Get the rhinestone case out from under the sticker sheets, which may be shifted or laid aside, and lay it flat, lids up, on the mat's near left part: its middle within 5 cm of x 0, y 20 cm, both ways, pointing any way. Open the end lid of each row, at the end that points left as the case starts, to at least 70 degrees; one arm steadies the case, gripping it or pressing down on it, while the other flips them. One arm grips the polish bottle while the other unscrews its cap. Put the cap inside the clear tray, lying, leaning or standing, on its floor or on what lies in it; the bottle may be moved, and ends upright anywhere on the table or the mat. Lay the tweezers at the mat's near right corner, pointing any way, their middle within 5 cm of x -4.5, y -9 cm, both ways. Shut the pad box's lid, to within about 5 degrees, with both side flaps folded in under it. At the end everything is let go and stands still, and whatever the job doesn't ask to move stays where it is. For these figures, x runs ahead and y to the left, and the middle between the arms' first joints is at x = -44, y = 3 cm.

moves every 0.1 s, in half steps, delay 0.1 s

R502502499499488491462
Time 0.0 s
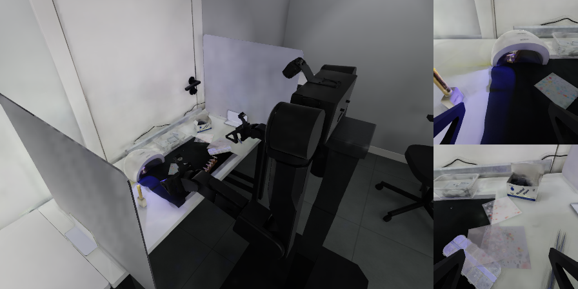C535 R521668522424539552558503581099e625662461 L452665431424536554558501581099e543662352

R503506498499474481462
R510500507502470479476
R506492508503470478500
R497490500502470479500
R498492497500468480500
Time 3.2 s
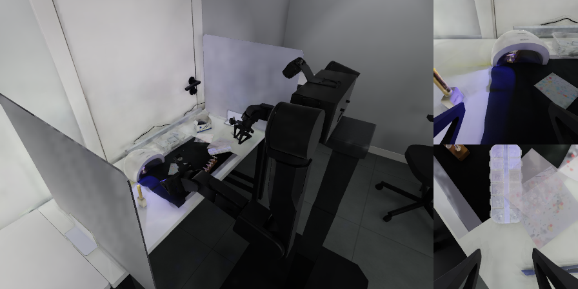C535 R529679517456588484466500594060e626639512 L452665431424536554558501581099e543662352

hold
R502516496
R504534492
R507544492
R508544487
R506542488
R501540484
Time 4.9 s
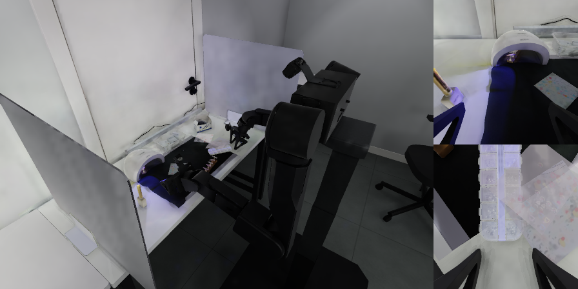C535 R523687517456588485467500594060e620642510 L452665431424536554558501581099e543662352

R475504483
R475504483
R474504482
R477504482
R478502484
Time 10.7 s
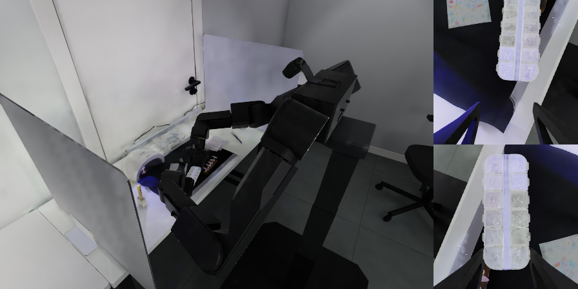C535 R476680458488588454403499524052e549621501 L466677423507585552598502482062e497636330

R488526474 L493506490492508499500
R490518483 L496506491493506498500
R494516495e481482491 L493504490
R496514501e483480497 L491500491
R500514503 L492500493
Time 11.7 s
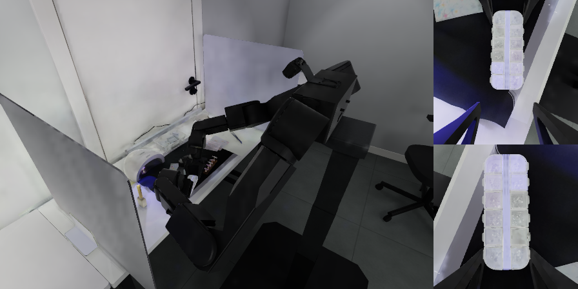C535 R473689453488588454403499524052e542618496 L465679421511588547597500477062e493633331

R501506502
R501506502
R501506502
R501506502
R502506503
R504506502
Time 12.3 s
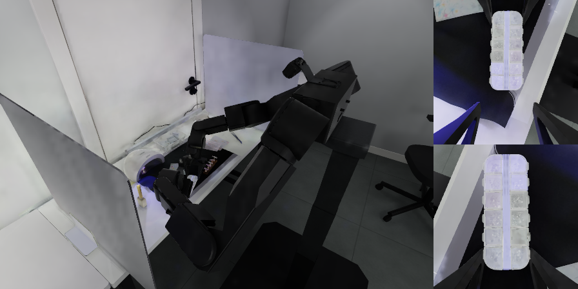C535 R473689453488588454403499524052e542617496 L465679421511588547597500477062e493633331

R502504503
hold
hold
R501492502499500498540
R502480503499500498540
R497460500495506504536
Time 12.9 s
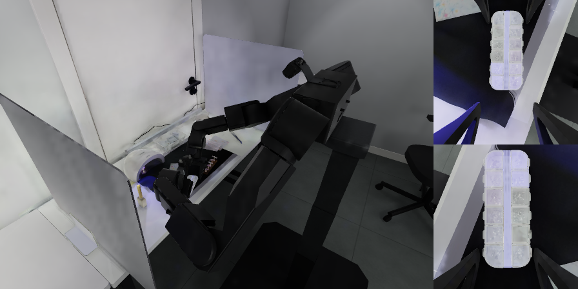C535 R474689454490589456403501523074e543618496 L465679421511588547597500477062e493633331

R492444499491512509516
R492452496483522515506
R496476498482532516500
R504488492481534514500
R501482487480534517500
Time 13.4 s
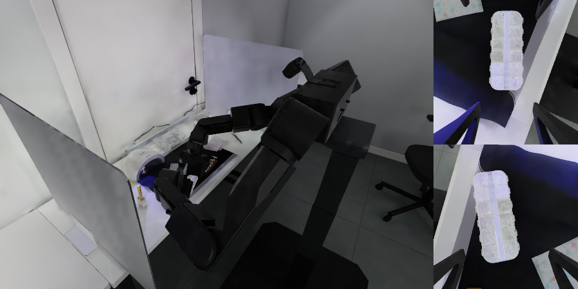C535 R471683453475586455409495541099e551625499 L465679421511588547597500477062e493633331

R493472488480534520500
R495472489481534519500
R496476495484534519500 L501518509500502500500
R498478497486530518500 L505536516500504500500
R501482502488518511500 L505532514
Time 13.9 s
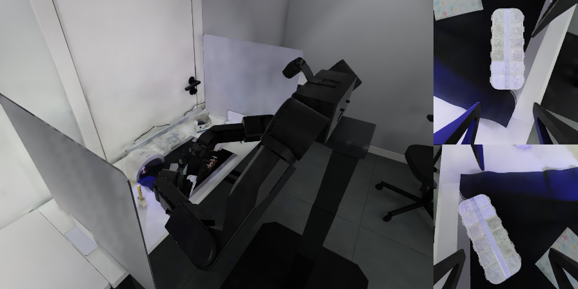C535 R469681449451575456427491568099e564639497 L464680421510588546597501476062e493633332

R498482507489522513500 L514528522
R493480510489530515500 L510526520
R504484499488520511500 L509524516
R503486498490520510500 L511520519
R492478506491524514500 L510516520
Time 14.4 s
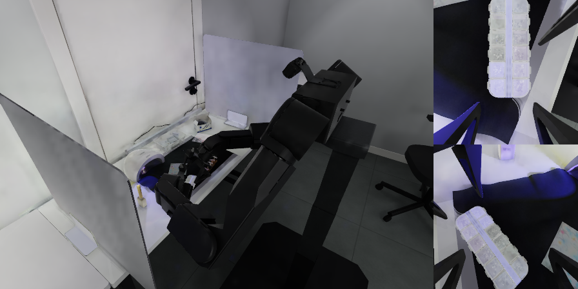C535 R469680448437568462442491581099e572646492 L465687423511588546597500476062e493636335

R494478499488522514500 L512514523
R499484491491512509500 L509508519
R496482491491510509500 L509504519
R490480497491514511500 L508500521
R494488495490516510500 L512500526
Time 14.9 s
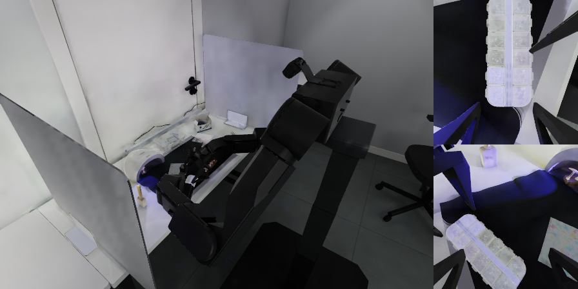C535 R468680449427561470457491590099e577651487 L465688425511588546597500476062e494637337

R498492494492512506500 L512502523
R498484497494506505500 L510502517
R494478505496502505500 L508502511
R495478506496502505500e500496507 L507502510
R495480506496502505500 L507502510
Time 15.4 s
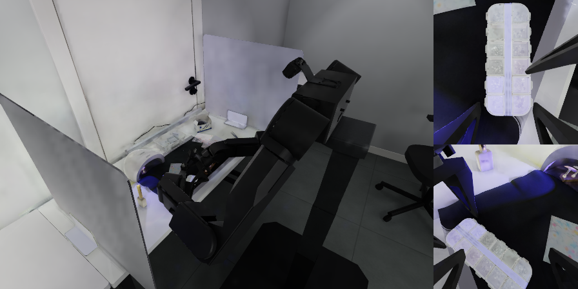C535 R468681448424560473462493592099e578653484 L466688427512588546597500475062e494638338

R498484504 L507502510
R498488504 L506500508
R498494504 L504500505
R498496504
R499498506
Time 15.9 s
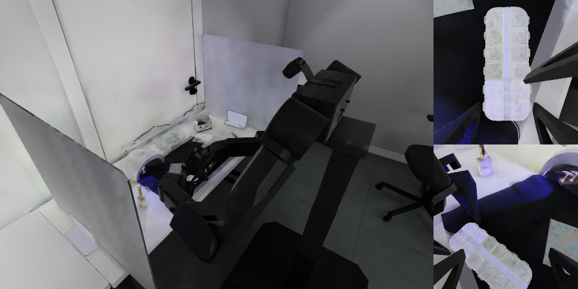C535 R467679447424558471461494592099e578653484 L467689428512588546597500475062e494638339

R498498504
R499500506
R501500504
R502502503
R502502503
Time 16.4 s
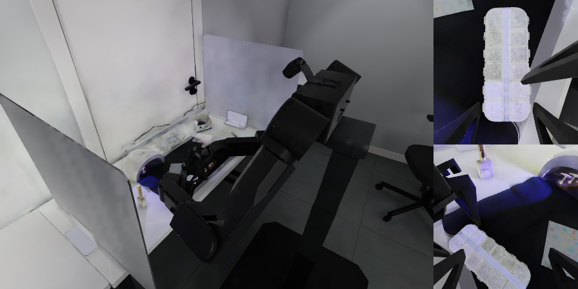C535 R467678447423557471461494592099e578653484 L467689428512588547597500475062e494638339

R502502503
hold
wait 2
L500500500500500500495
L501500502500500500495
L501500502500500500491
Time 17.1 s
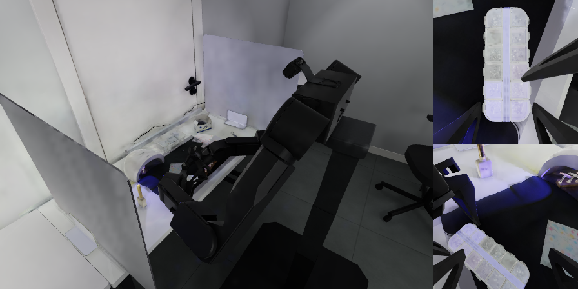C535 R467678447423557472462494592099e578653485 L467689428512588546597500475057e494638339

L500500503500502500491
L500500500500502500491
L500500503500500500491
L498500501500500500495
L500500500500500500495
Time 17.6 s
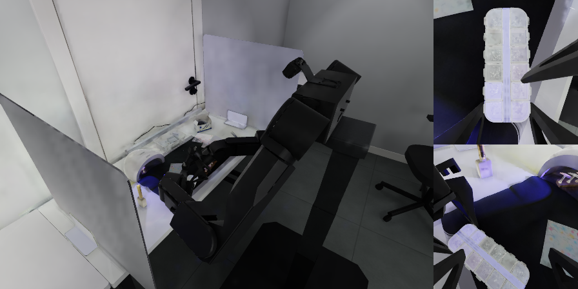C535 R467678447423557472462494592099e578653485 L467689429512588546597500475051e494639339

L498500501500500500495
L498500501500500500506
R497514502 L500500500
R493526508
R493542508
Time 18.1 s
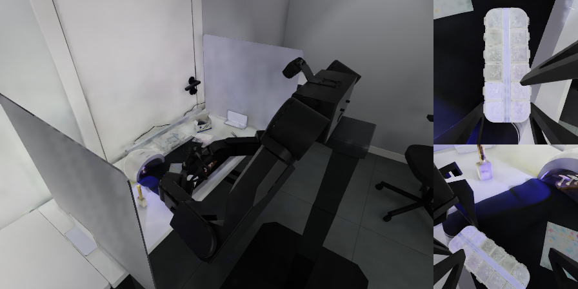C535 R467679447422556471461494592099e578653485 L467689429512588546597500475052e494639339

R492548506504502495500
R501546502505500494500
R511546502506500491500
R518546501506498491500
R524556502506498491500
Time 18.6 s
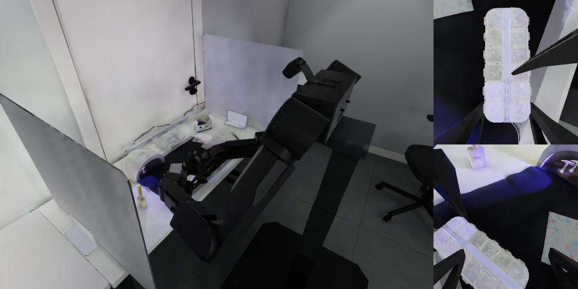C535 R466685449423557472463495593099e578652485 L467689429512588546597500475052e494639339

R524554505507500490500
R530566508507500485500
R536576508508500484500
R540584511509500481500
R540584511507500480500
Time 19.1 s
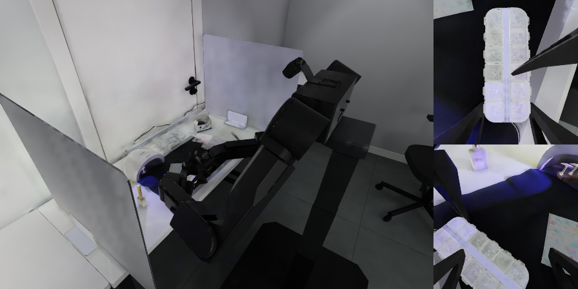C535 R466685449422555472462494592099e578652485 L467689429512588546597500475052e494639339

R540584511507502480500 L500498500
R540584511507502480500 L500494500
R540584511507500480500 L500490500
R540584511507500480500 L499488498
R541584512507502480500 L497486500
R539584513507502480500 L497484500
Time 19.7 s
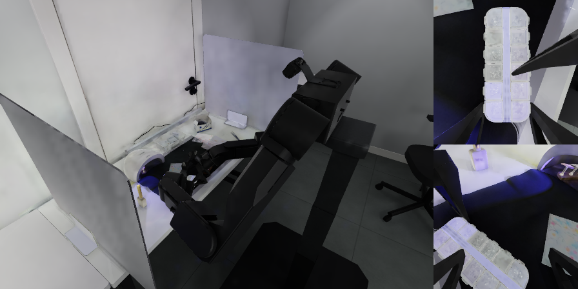C535 R466685449422555471462494592099e578652485 L467689428512588545597499476052e494639339

R541584512507502480500 L497482500
R539584513507502480500 L498480501
R539584513507502480500 L499478506
R539584513507502480500 L499478506
R539584513507502480500 L499478506505504504500
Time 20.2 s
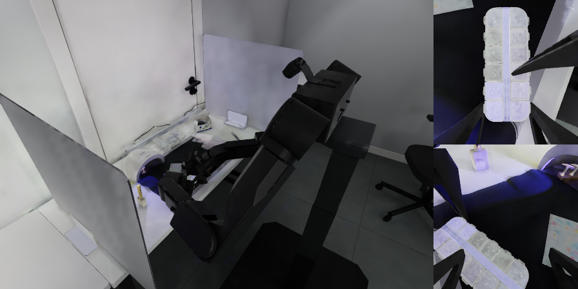C535 R466685449422555471462494592099e578652485 L467688428513589544597498477052e494639339

R539584513507502480500 L499478506505504504500
R539584513507502480500 L499478506504504502500
R539584513507502480500 L499480506
R539584513507502480500 L495484504
R539584513507502480500 L496492501502500503506
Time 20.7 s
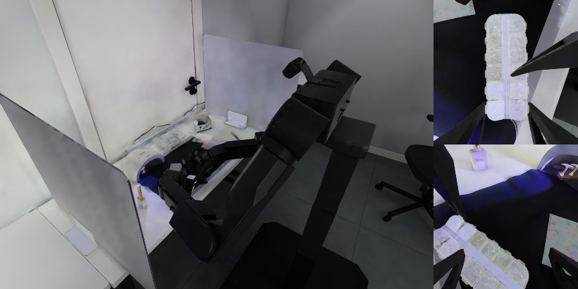C535 R466685449422555471462494592099e578652485 L467686429513588545597499475048e493638339

R539584513507502480500 L496494498501500502506
R539584513507502480500 L498496497498500501506
R539584513507502480500 L496498498498500501506
R539584513507502480500e512502506 L498500497500500500506
R539584513507502480500 L498500497500500500506
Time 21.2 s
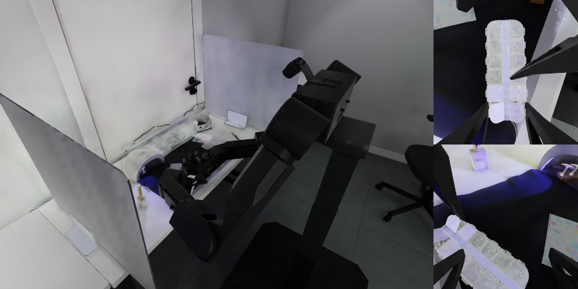C535 R466685449421555472462494592099e578652485 L467685429513588546597499475041e493638339

R541584512507500480500 L496502495498500501506
R542584514507500480500 L496502495498500501506
R542584514507500480500 L498502497500500500506
R542584514507500480500 L499500498500500500505
R542584514507500480500
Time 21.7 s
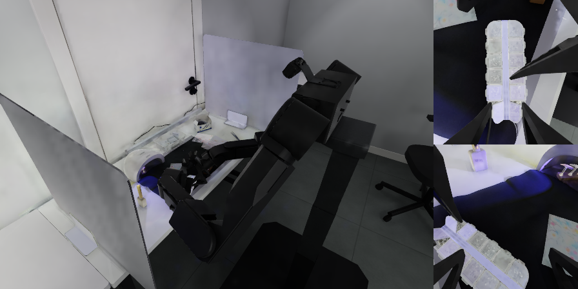C535 R466685449421555472463493593099e578652485 L467685429513588546597500475034e493638339

R541584515507500480500 L500500500500500500505
R542584514507500480500
R542584514507500480500 L499500498500500500505
R542584514507500480500
R542584514507500480500 L499500498500500500505
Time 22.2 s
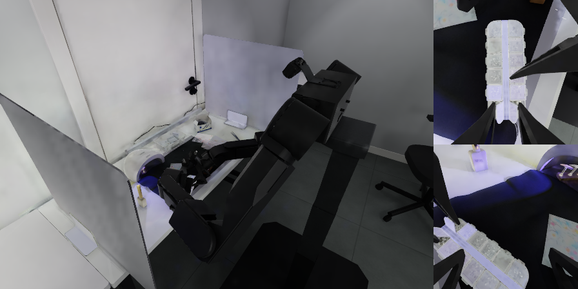C535 R466685449421555472463493593099e578652485 L467685429512588546597500475026e493638339

R542584514507500480500
R542584514507500480500 L500500500500500500505
R541584515507500480500
R542584514507500480500 L501500502500500500505
R542584514509500479500
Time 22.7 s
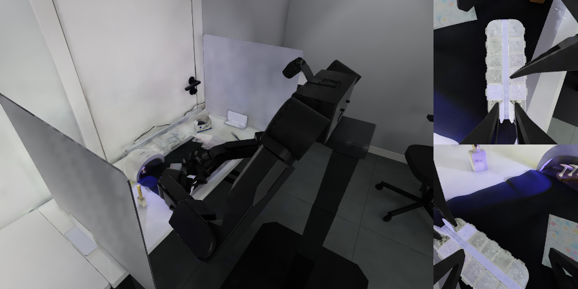C535 R466685449421555472463493592099e578652486 L467685429512588546597500475018e493638339

R542584514509500479500 L500500500500500500505
R542584514507500480500
R542584514507500480500
R542584514507500480500
R541584515507500480500
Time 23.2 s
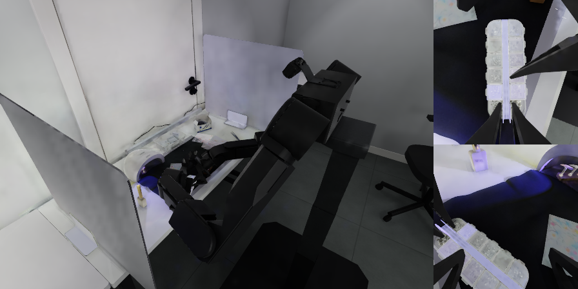C535 R466685449421555472463493592099e578652486 L467685429512588546597500475012e493638339

R529562509507500482500 L501480502500500500540
R518540504505500486500 L501462502500500500540
R506518498503500490500 L494450499502500503529
R494498495499500496500 L490450497505498504509
R498476494 L486466491511490505500
